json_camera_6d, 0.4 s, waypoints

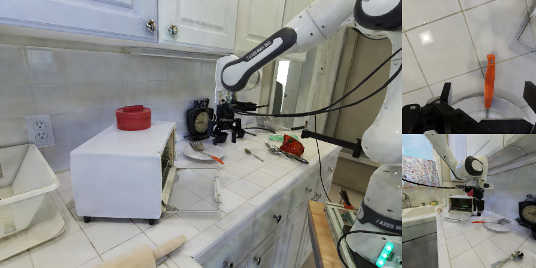R 98 42 916, 0 97 22, -89 10 -44, 87. Camera 418, 4 -95 -29
{"arm": {"position": [0.098, 0.042, 0.916], "rotation": [0.452, 0.201, -0.869, -0.892, 0.101, -0.441], "gripper": 0.087}}

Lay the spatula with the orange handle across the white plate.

{"arm": {"position": [0.096, 0.043, 0.919], "rotation": [0.451, 0.214, -0.867, -0.892, 0.089, -0.442], "gripper": 0.088}}
